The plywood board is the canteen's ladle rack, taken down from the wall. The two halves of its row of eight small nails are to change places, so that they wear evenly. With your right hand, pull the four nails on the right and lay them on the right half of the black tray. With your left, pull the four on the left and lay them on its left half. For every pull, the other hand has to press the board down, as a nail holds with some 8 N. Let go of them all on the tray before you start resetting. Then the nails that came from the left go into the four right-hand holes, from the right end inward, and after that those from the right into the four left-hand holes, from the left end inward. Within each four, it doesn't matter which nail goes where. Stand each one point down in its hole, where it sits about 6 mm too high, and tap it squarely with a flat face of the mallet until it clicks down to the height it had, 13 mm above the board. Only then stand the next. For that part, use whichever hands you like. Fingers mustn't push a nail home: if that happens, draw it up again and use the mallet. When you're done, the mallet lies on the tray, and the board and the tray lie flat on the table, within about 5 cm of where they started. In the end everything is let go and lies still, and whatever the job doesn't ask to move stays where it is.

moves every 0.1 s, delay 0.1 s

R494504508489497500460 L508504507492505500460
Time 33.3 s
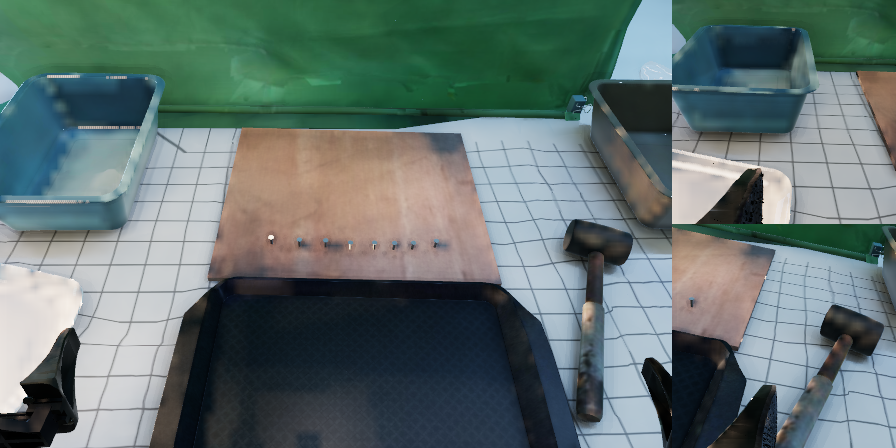C547 R585593301495527596597480511100 L433588304491518598599498510100

R487508516478494500460 L516507513484509500460
R472512536470490500460 L535513529473517502460
R460514553468487500460 L550517541467523504460
R450518566474487501465 L562521551469524506466
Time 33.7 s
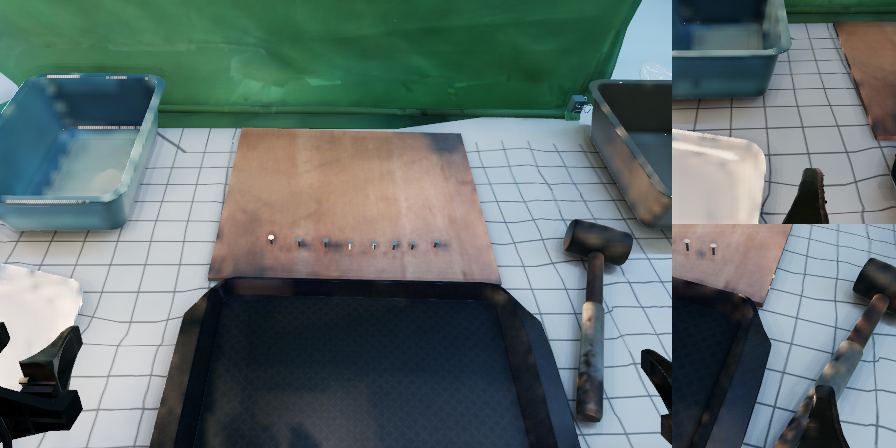C547 R580597307489553584596483523045 L440592309502540592600499498045

R446520572481489502482 L567523556474523507483
R444522574490492504500 L568525557482520506500
R444522574495494504500 L568525558488517505500
R446523572499495505500 L568525558494514503500
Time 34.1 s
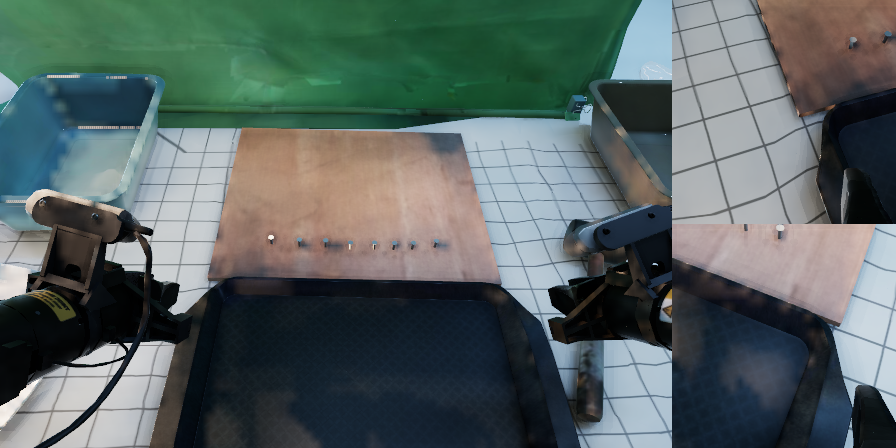C547 R564605330479573566592491538019 L460600328519567572596502472020

R447520570503497506500 L569526558497513502500
R458515555504498506500 L567524556500511500500
R469510542505499505500 L565523554502510499500
R483504523504499503500 L551519542503507499500
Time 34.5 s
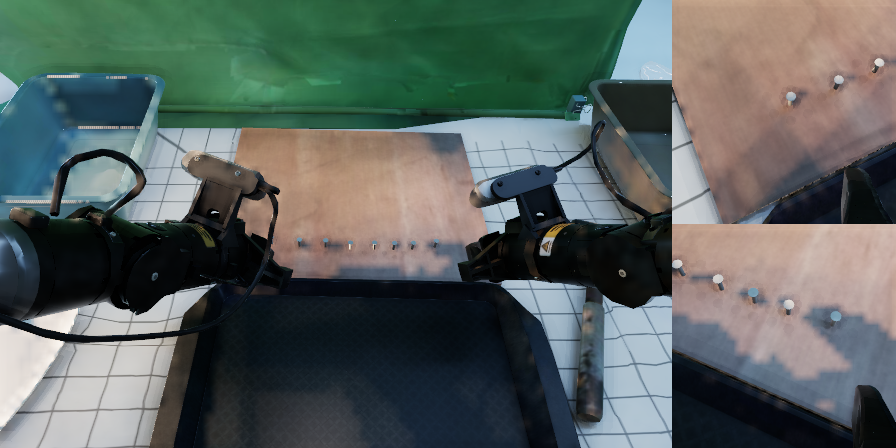C547 R548613350473572564591497541019 L482610347527572564591503459020

R490501512503499501500 L539514531503505499500
R495498506 L522507516502503499500
R496498504 L512503507
R496498504 L506501502
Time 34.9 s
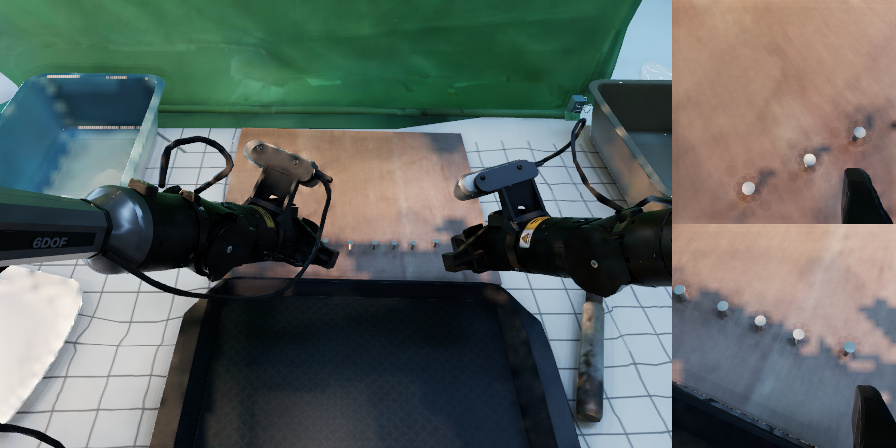C547 R546614353472570565591498541019 L492614357531570564589503455020

R497498503 L504501501
R497498503 L504500501
R498499502 L504500501
L502500501
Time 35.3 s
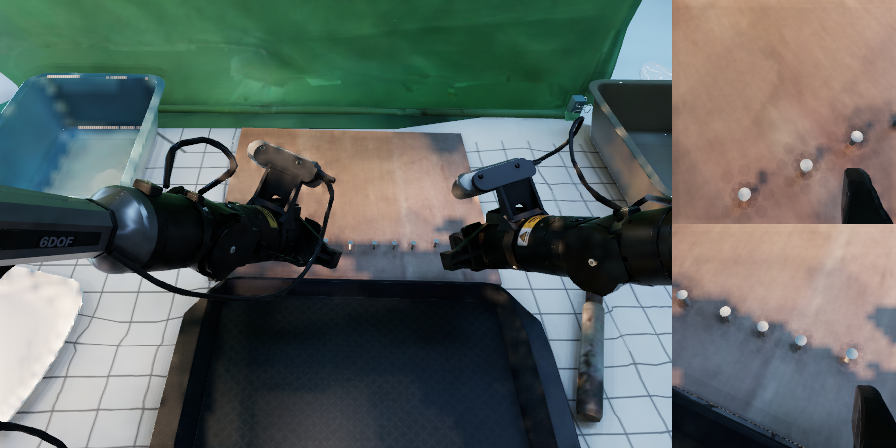C547 R545614354472570566591497542019 L493614357531570565589503454020

hold
hold
hold
R499503503 L506501506499500501481
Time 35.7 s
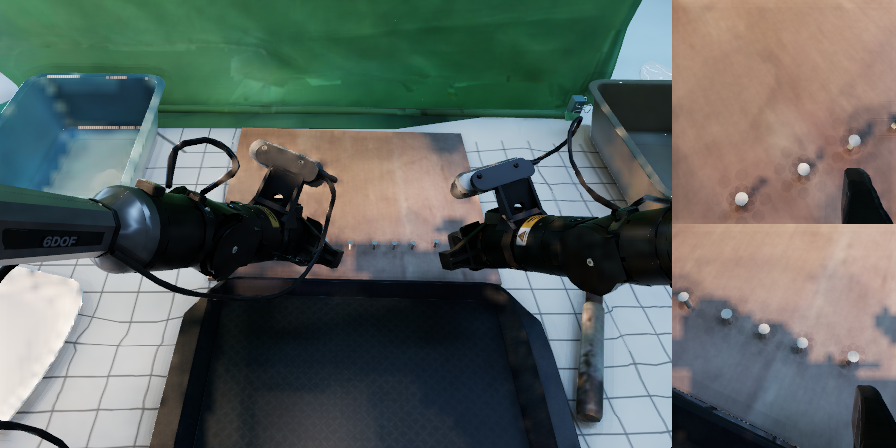C547 R545614354472569566591497542019 L494614357531570565589503454020

R497506505 L511502513497500502481
R493514511 L525506528493501504494
R490520516 L534511539489502507500
R490523518 L537517543488502508500
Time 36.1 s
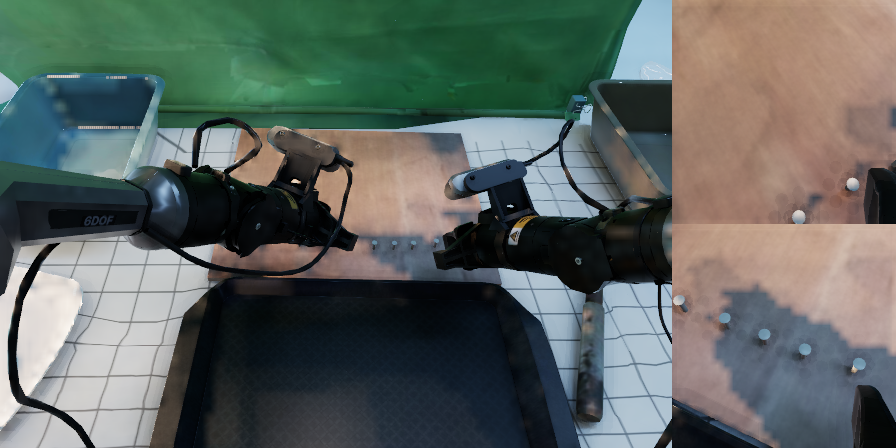C547 R543617357472570566591497542019 L500615365531571563588503453000

R490522517501499501500 L536521540488502507500
R493517514 L526525529491501505500
R494512511 L517527519493501504500
R497507508 L509523509495500502500
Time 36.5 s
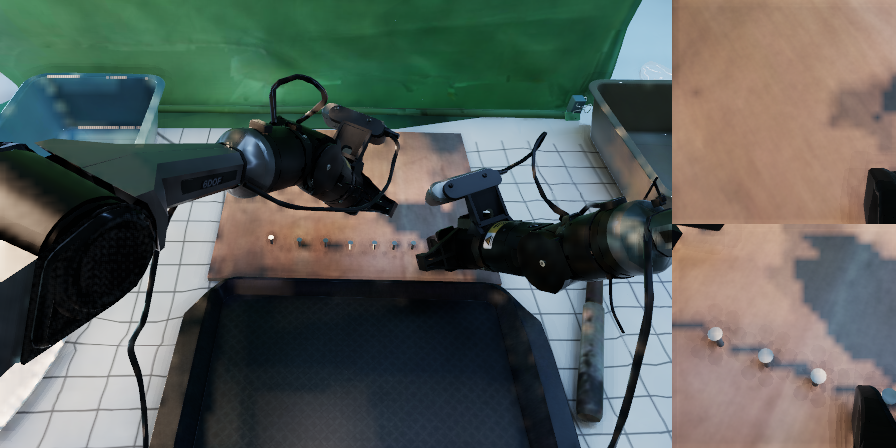C547 R540625362471569566591497542019 L511621380528578556587504451000

R498504506 L504517504497500502500
R499502503 L501509500
L500503499
L499500498
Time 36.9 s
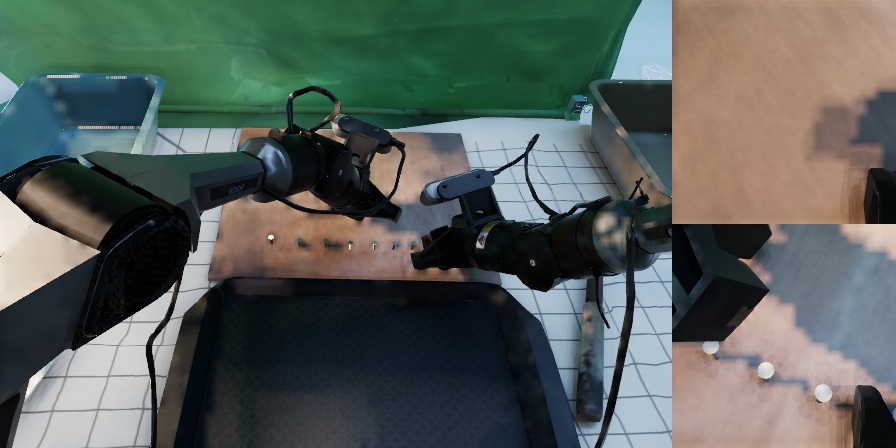C547 R539626363471569566591498542019 L513626382527580554587504451000

L499500498
L499500497
L499500497
L499500498
hold
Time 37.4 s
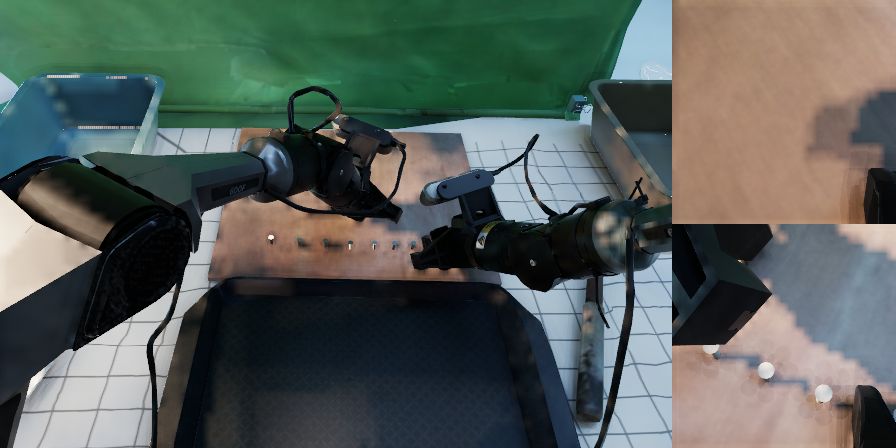C547 R539626363471569566590497543019 L513627382527580553587504451000

hold
hold
hold
R501500500500500500481 L499504500
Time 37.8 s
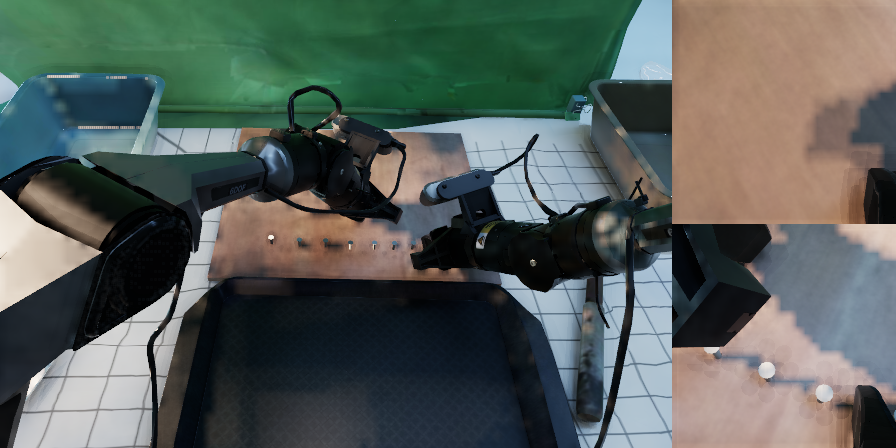C547 R539626363471569566590497543019 L513627381526581553587504451000

R501500500500500500481 L499508499
R500500500500500500494 L497519496
R500500500500500500495 L495529493
R499497501500500500495 L495531493
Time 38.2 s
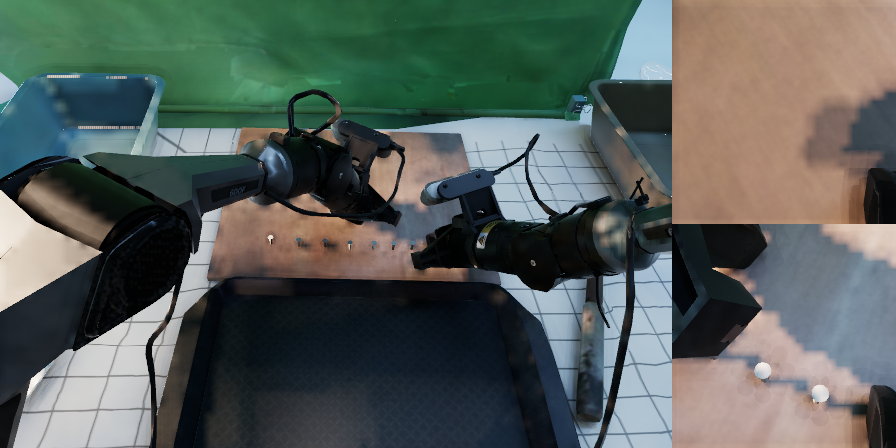C547 R540626364471569566590498543006 L513628381526581553587504451000

R499494503 L494531492
R498487506 L493530490497500502500
R496480510 L493529489495500503500
R495471511 L492529489494501504500
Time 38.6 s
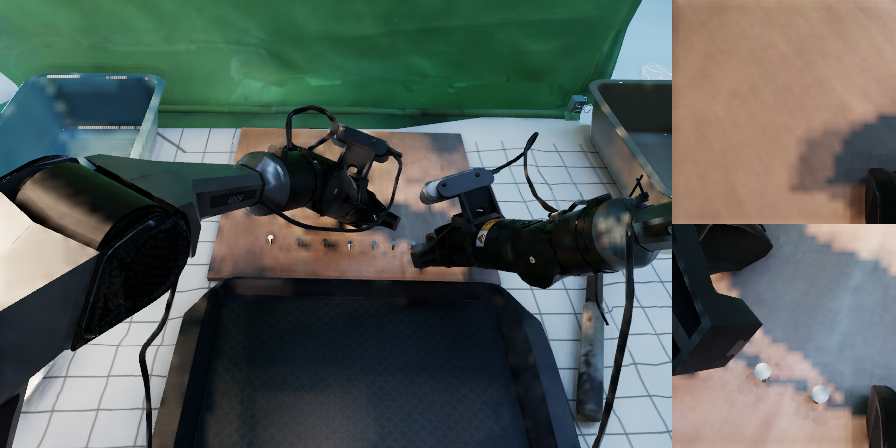C547 R540626364471570565590498543006 L513629382529576557587503451000

R494463513 L492529488494501504500
R495460512504500502495 L492529488494500504500
R495458511506500502495 L492529489494500504500
R498459504508500503495 L492528489494500503500
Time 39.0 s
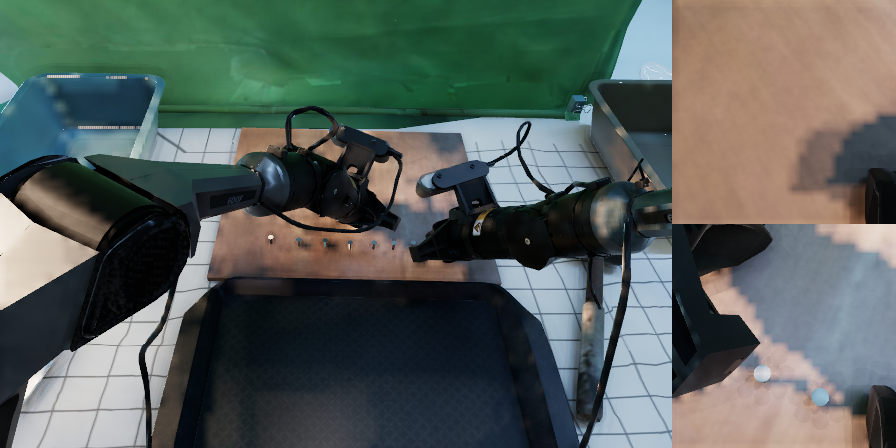C547 R539626364473575561590498543006 L513629382529576558587503451000

R501463496508500503495 L492528489494500504500
R509483479504500502495 L493523491494500504500
R515498465 L494518492493500504500
R514501468 L496507495493500504500
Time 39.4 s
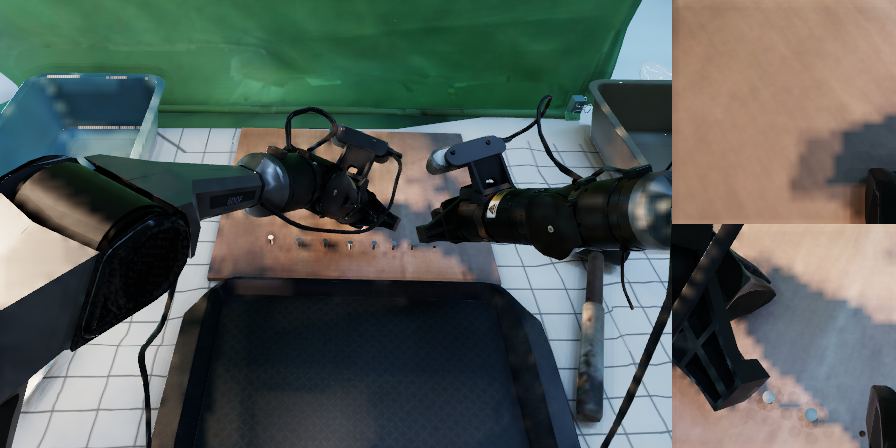C547 R540614362471569566590497543006 L513629382530576558587503451000

R511499476 L498495499494500504500
R506497487 L498491499495500503500
R503497493 L499487500497500502500
R501498496 L500489502
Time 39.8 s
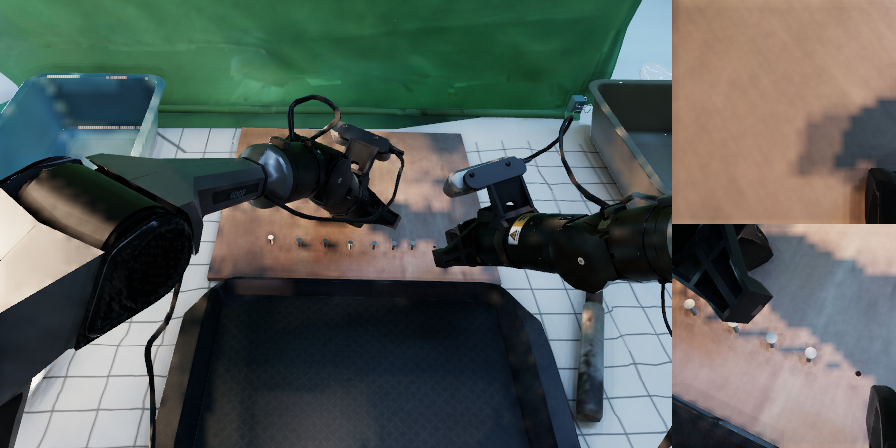C547 R543615355470569566590498543006 L513629381526581553587504451000

R501498497 L501489504
R502499497 L502490504
R502499497 L502490505
R501499498 L502491504
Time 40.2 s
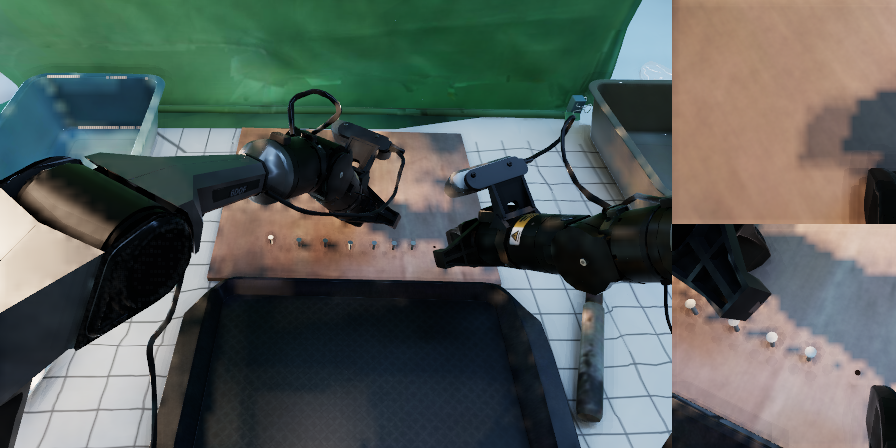C547 R543614355470569566590498543006 L512629380525582551587504451000

L502491504
L501492504
L501493503
L500495502
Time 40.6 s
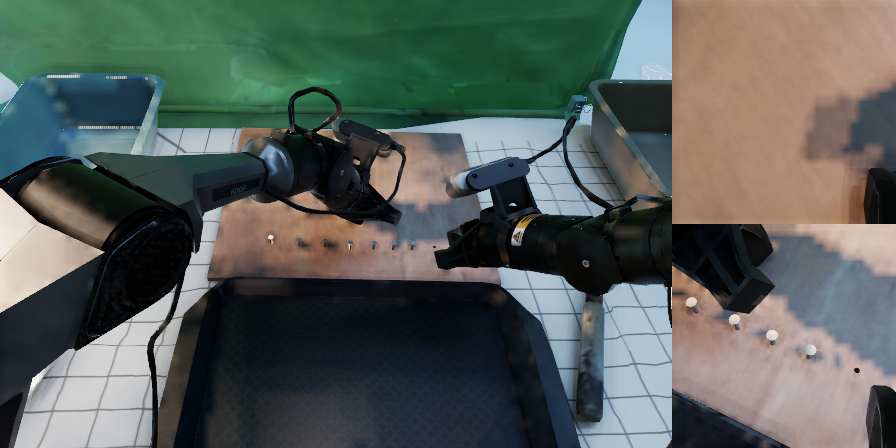C547 R543614355470569566590498543006 L513628381526582552587504451000

L500496501
L500496501
L500496501
L500497501
L500497501
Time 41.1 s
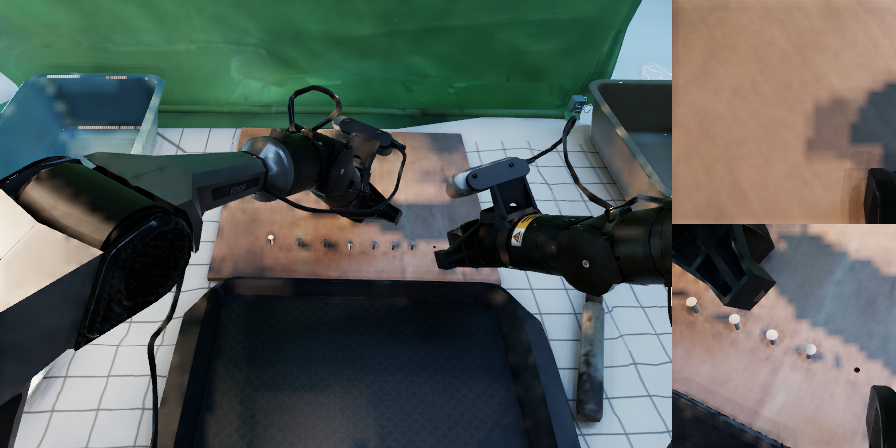C547 R543614355470569566590498543006 L513627381526581552587504451000

hold
hold
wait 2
R496501489496499499509 L497500499499499500509
R493502478492497498500 L494501497498499501500
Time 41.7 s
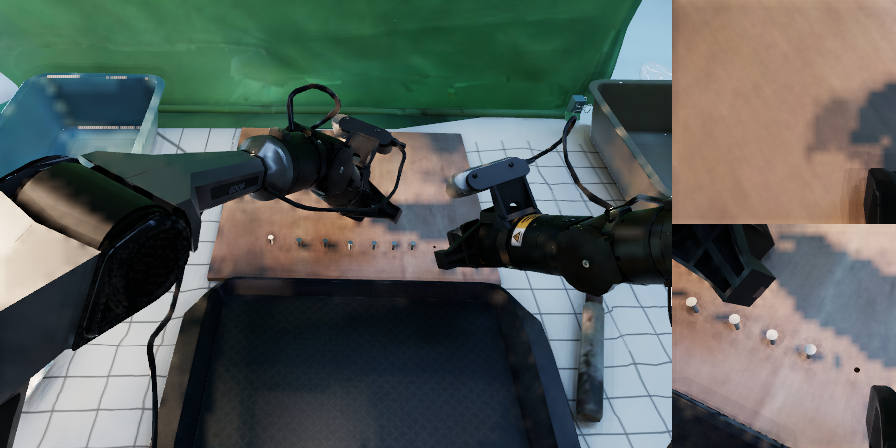C547 R543614355470569566590498543006 L513626381526581552587504451000

R485506451484492494500 L487502493495498503500
R479510430476488490500 L480504488491498505500
R475513413471484486500 L475507484489497507500
R475513407468483482500 L473508483488497507500
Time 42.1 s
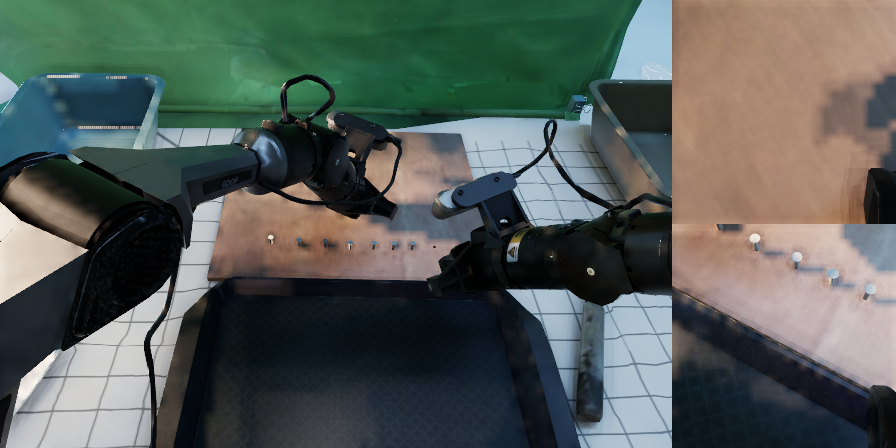C547 R538614340469580552586500551006 L510625380524583550588504452000

R475512405469480478500 L478508485490498506500
R476509407470478476500 L483508488492499505500
R481513422476479476500 L491507491495499503500
R486520435480482477500 L495507493496500502500
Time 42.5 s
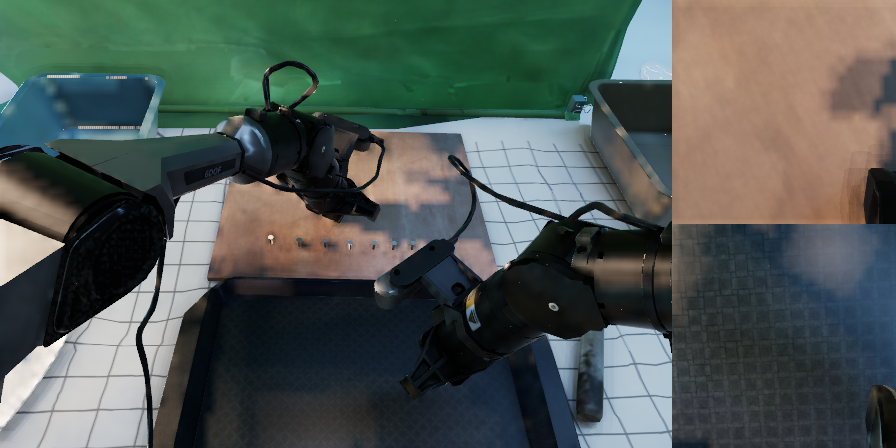C547 R528616311482597516572502569006 L503626377518588543589504454000

R493528460487489484500 L497506494497500502500
R498530479493494490500 L497505495
R501523493497498495500 L498505495
R501517497498500497500 L498505496
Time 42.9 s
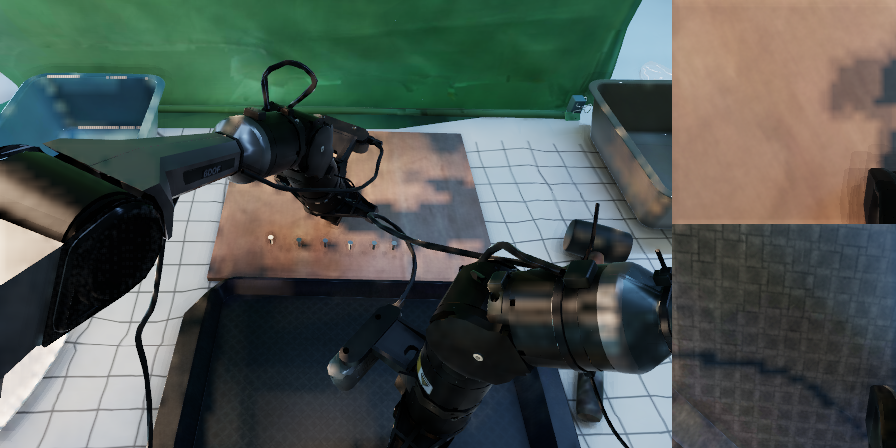C547 R525623299496600502563501578006 L503626377518589542589504454000

R502511498 L498504497
R503508498 L499503498
R503506498 L499503498
R503505498 L499503499
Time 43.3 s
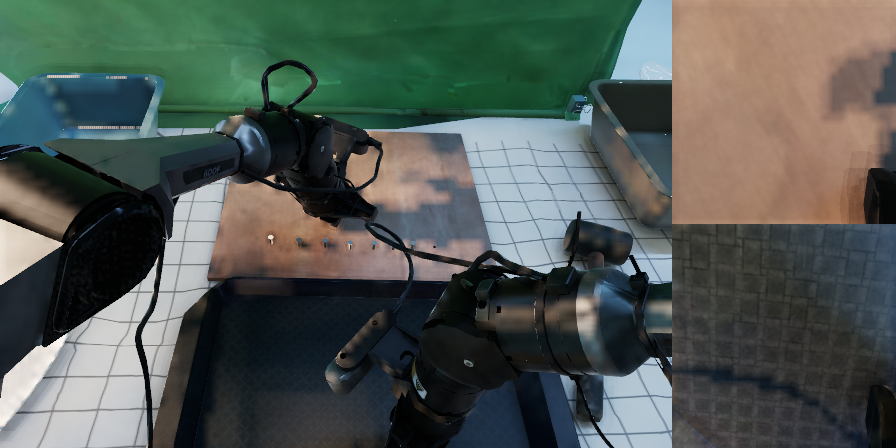C547 R524625299496600502563501578006 L503626376517590541589504454000

R503505498 L500502499
R503505498 L500502499
R503504498
R502502498
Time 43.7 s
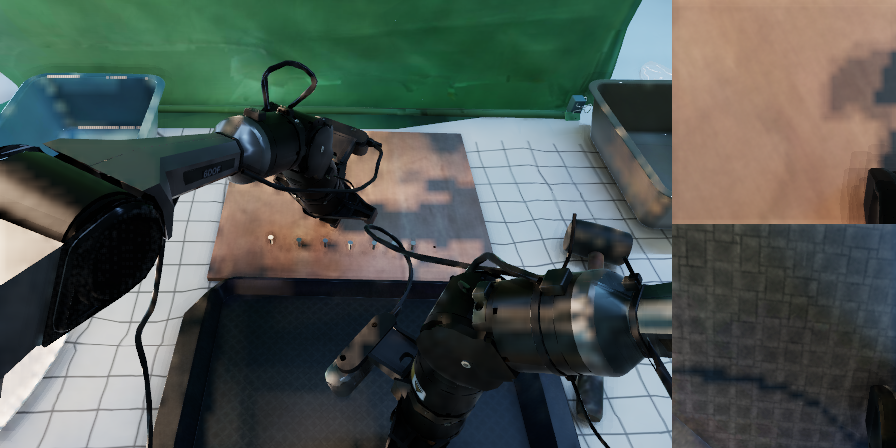C547 R525626299497600501563501578006 L502626376517590541589504454000

R502501498
R502501499
R501501499
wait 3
R501501499500499500514
R500501499500499500512
R500500500500500500507
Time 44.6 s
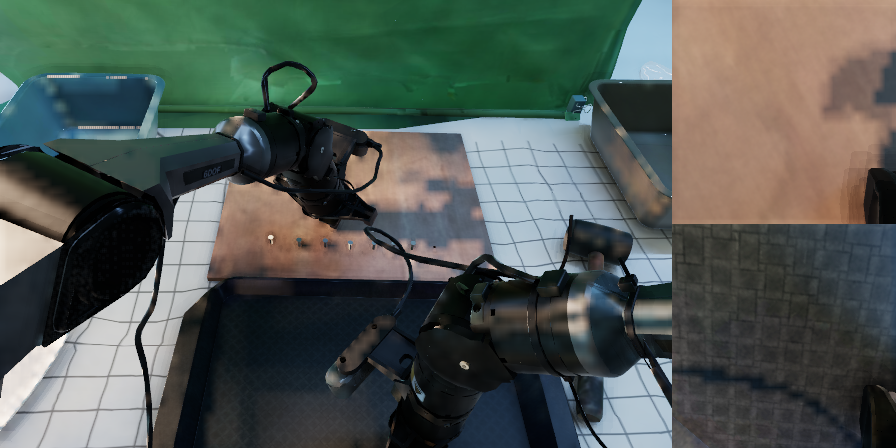C547 R525627299498600501563501578015 L502627376517590540589504454000

R499498501
R499498501
R499498501
R499493501
R499487501
R501478512504503504500
R502470523507506508500
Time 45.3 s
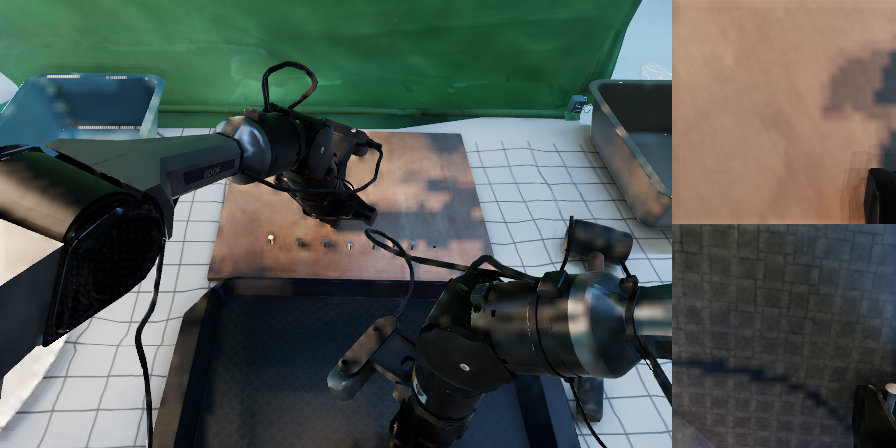C547 R526626298498600500563501578019 L502627376517590540589504454000

R506473547514512516500
R512478567520517521500
R515484583525518523500
R516486589529518522500
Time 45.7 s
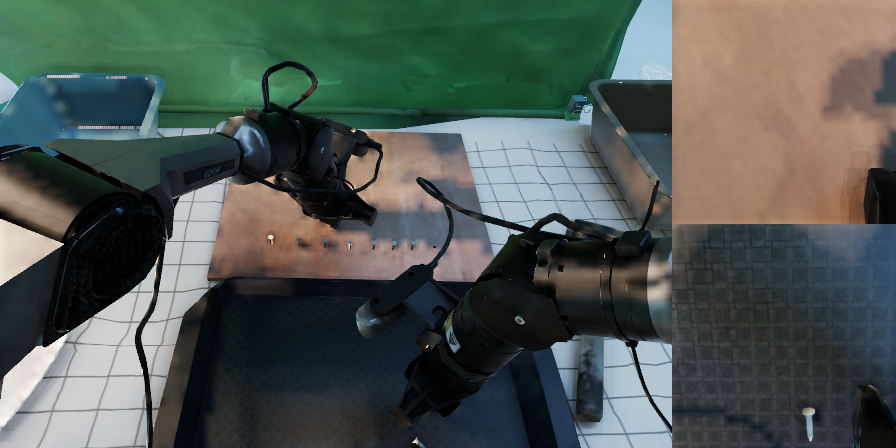C547 R529619312484598515573502568019 L502627376517590540589504454000

R517486592531516520500
R518486592532515518500
R515491585528511514500
R511496576525508510500
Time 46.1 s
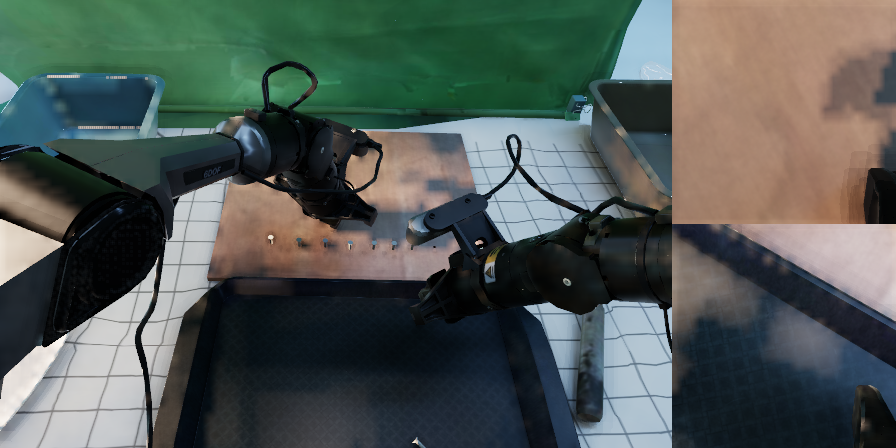C547 R534617339470583548585501553019 L502627376517590540589504454000

R502504559518505506500
R494508548513502504500
R491510536508501503500
R490510528505500502500
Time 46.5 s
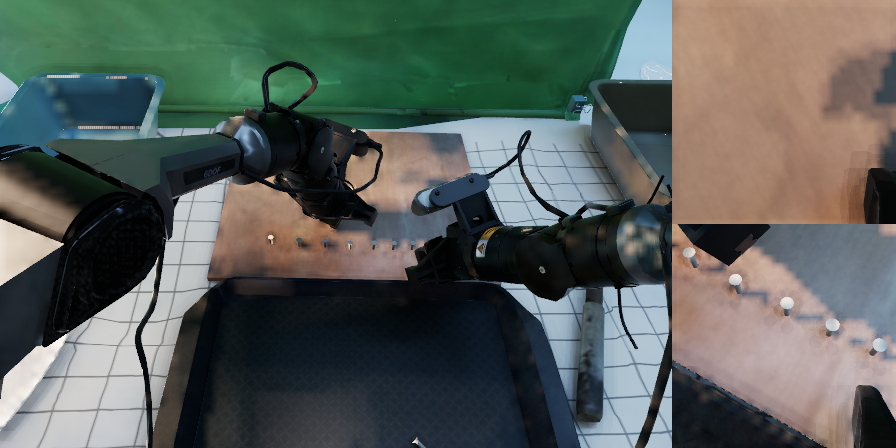C547 R535622355468572561587498549019 L502627376517590540589504454000

R491507521504500502500
R493504518504500501500
R495500514504500501500
R496498512503500502500
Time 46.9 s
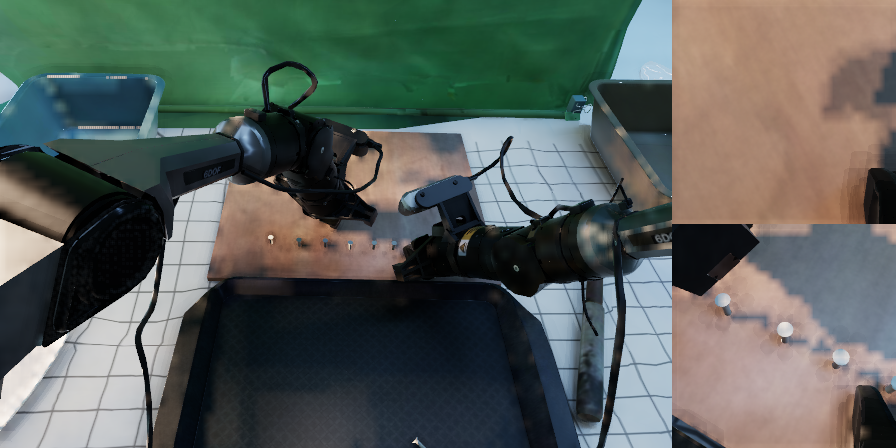C547 R533627360467571562587498549019 L502627376517590540589504454000

R497495509503500502500
R497494508503501502500
R498493508503501501500
R498493508503500501500
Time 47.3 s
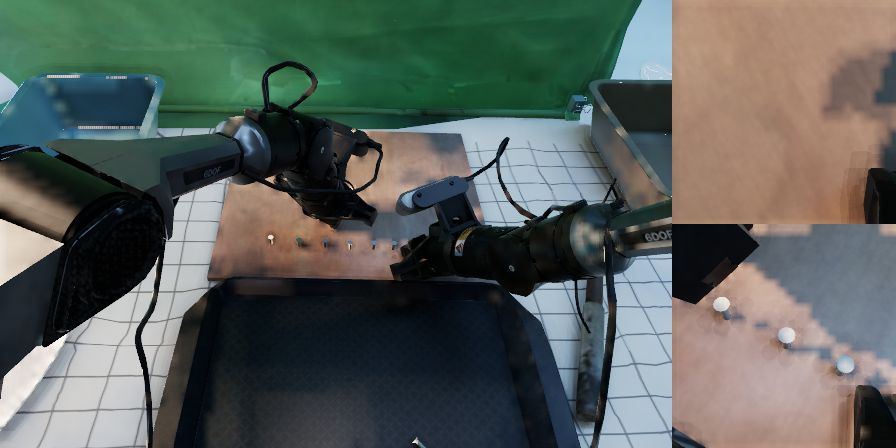C547 R532628361467571562587498549019 L502627376517590540589504454000

R499494508503500501500
R499494506503500501500
R499495505
R499496504
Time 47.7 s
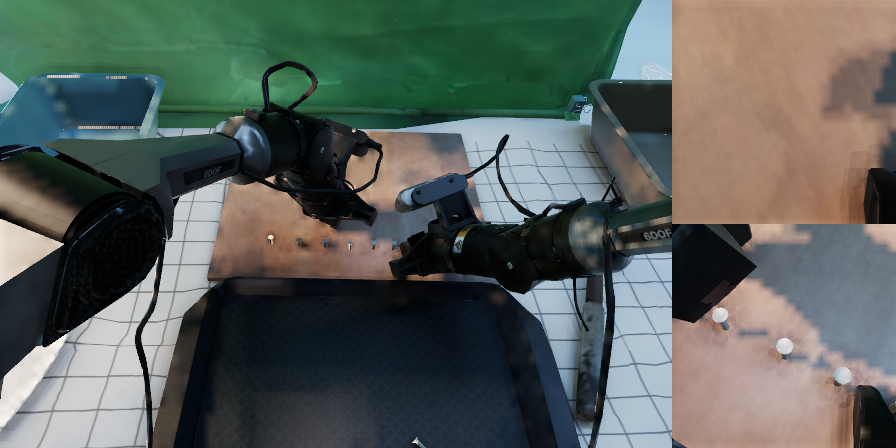C547 R532627362467570563587498549019 L502627376517590540589504454000

R500498503
hold
hold
hold
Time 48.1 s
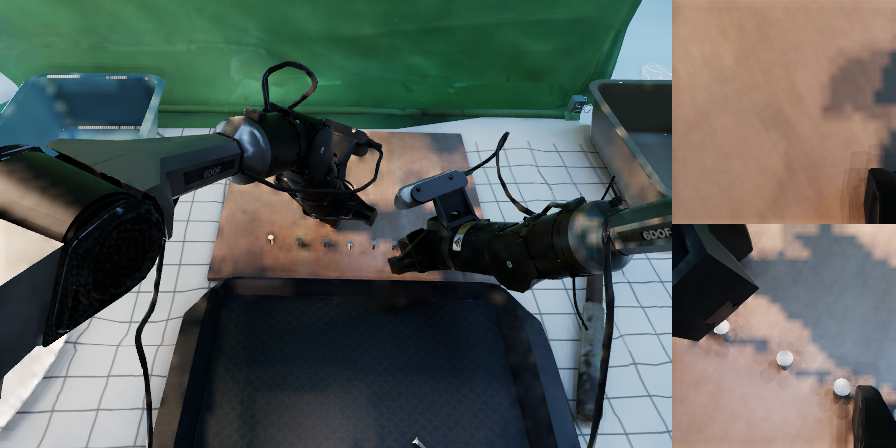C547 R531626362466569564587498549019 L502627376517590540589504454000

hold
R501500500500500500481 L500505500500500500490
R501500500500500500481 L500509500
R500500500500500500494 L499518497
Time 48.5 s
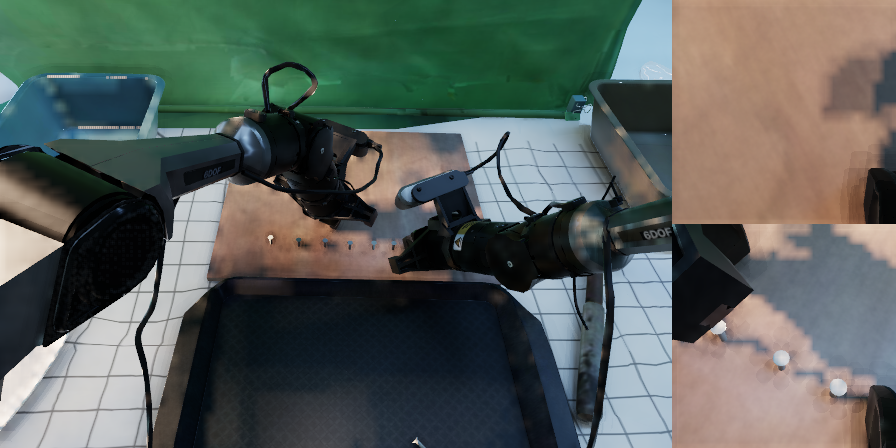C547 R531626362466569564587497549006 L502627376517590540589504454000

R500500499500500500495 L497525494
R499497501500500500495 L496525493
R498494502500500500495 L495529491
R496487506 L494528490497500501500
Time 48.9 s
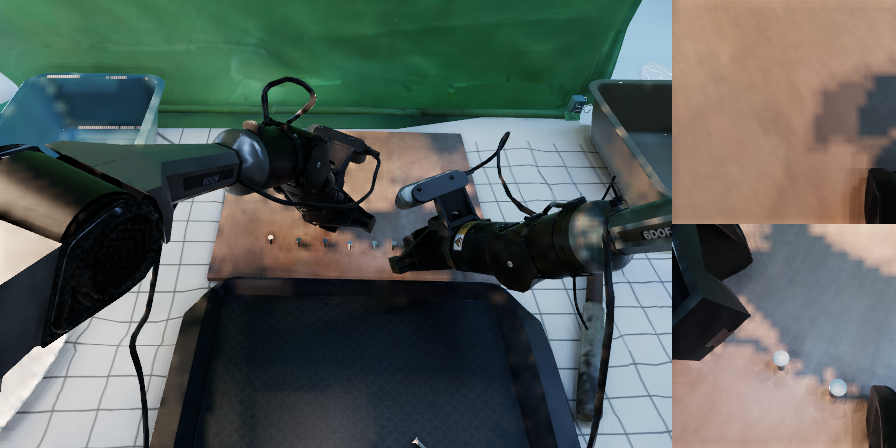C547 R531626362466569564587497548006 L503629376519588544589504454000

R494479510 L494528489496500502500
R493470511 L493528488494500503500
R493462513 L493528488494499504500
R493459512505500502495 L493528488493499504500
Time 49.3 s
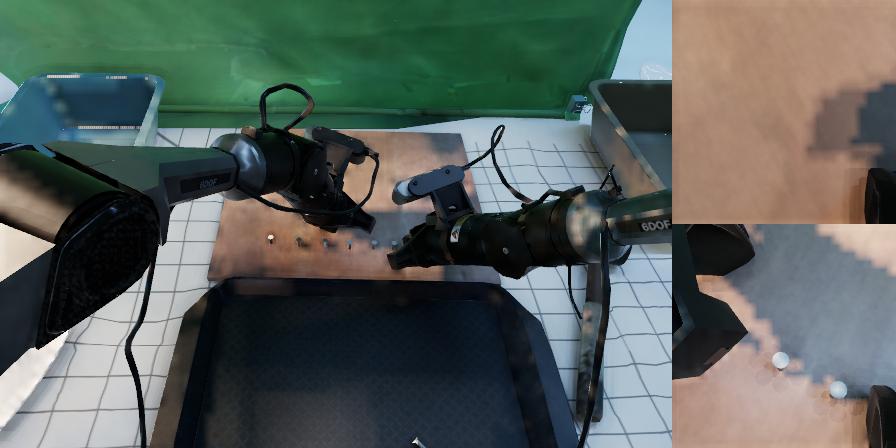C547 R531626363469573560588498548006 L503629376520586547589504454000

R494456511506500503495 L493528487493500504500
R497457503508500504495 L492528487493500504500
R500460496508500504495 L492528488493500504500
R507474482506499503495 L494518491492499504500
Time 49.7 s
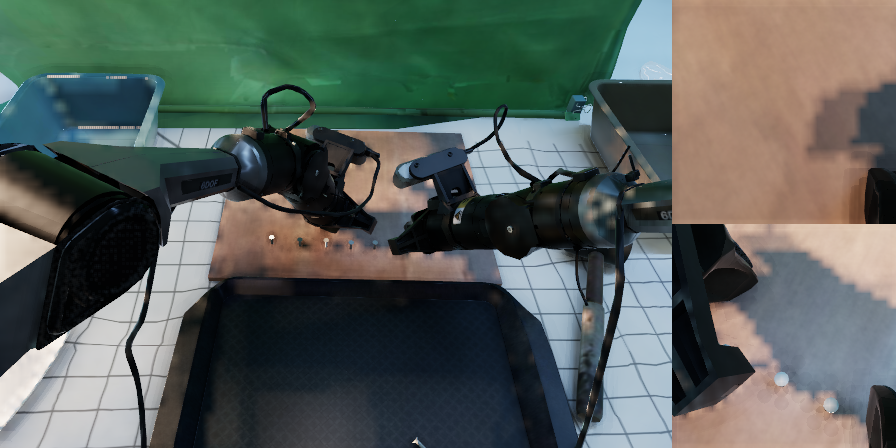C547 R531618364468571562588498548006 L503629376520586547589504454000

R515494466 L496507495492499504500
R514500467 L497497497493499503500
R510498475 L499488499494500503500
R505496486 L498490499496500502500
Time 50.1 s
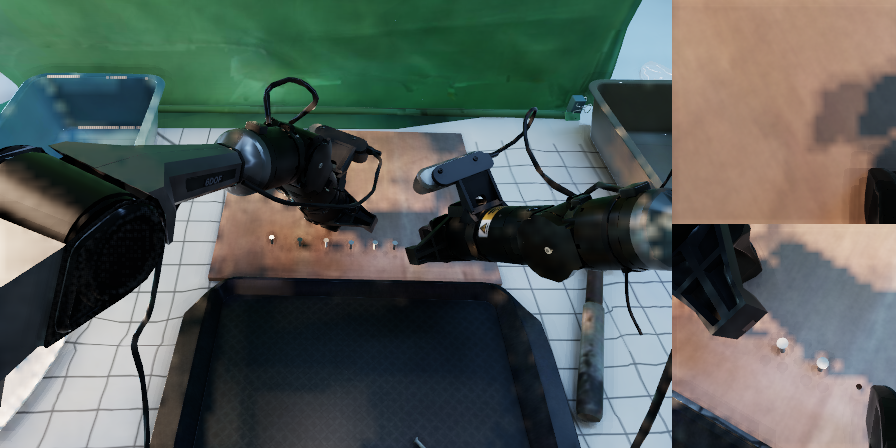C547 R535615356467570564588498548006 L503629376518588543589504454000

R502496493 L499491500
R500497496 L499495500
R500497497 L499496500
R500497497 L499496501
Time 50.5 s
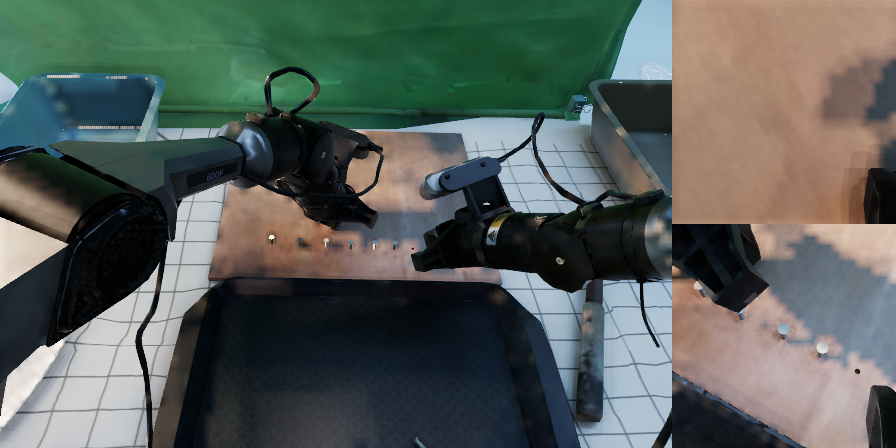C547 R536614355466569564588498548006 L503628376517590541589504454000

R500498497 L499495501
R500499497 L499496501
R500500498 L499497501
L499497501
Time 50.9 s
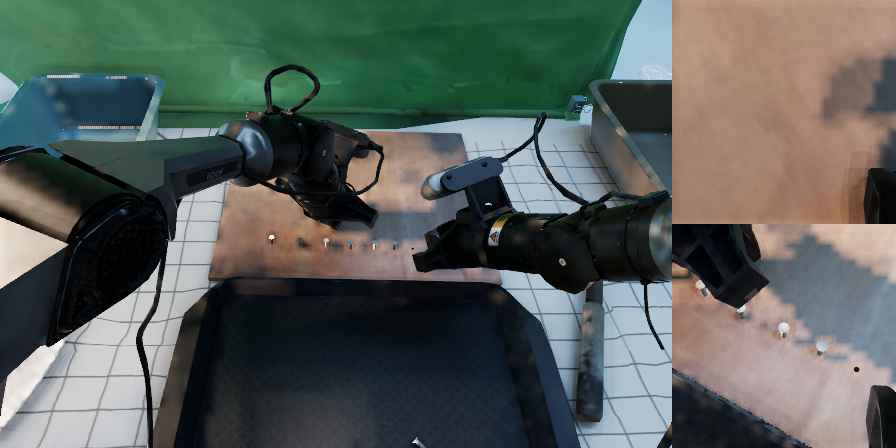C547 R536614354466569564587498548006 L503627376517590541589505454000

L500497501
L500498501
hold
hold
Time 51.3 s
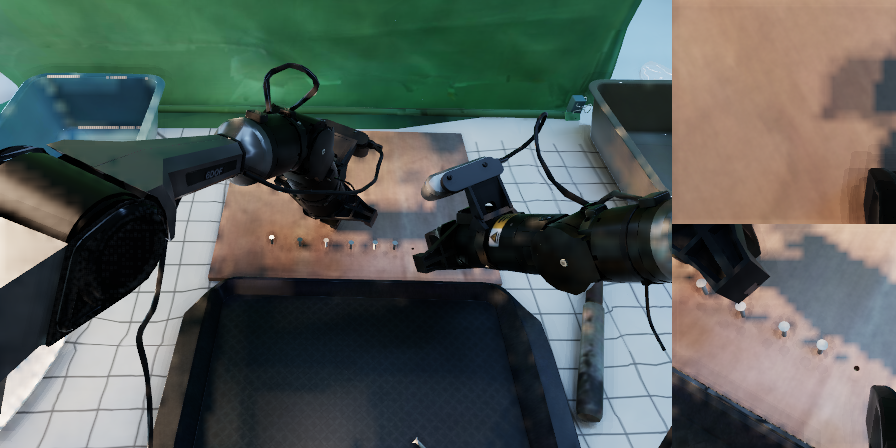C547 R536614354466569564587498549006 L502627376516590541589505454000

hold
R498501491497499498509 L498499500502499498509
R496502482494497496500 L494499500504498497500
R491506460485492490500 L488500500508497495500
R487511440477487485500 L484501501512497493500
R484513424471483480500 L485500502512497493500
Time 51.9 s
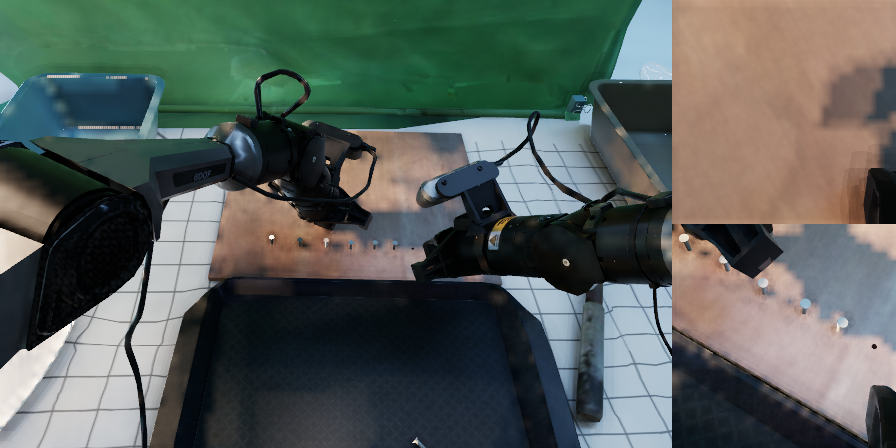C547 R534614347467576557585497553006 L500627375518588545589504455000

R483511419470479477500 L489499503511497494500
R483511418469477475500 L494498503508499496500
R485511420469477473500 L499498502505500498500
R489518435475481477500 L500498502
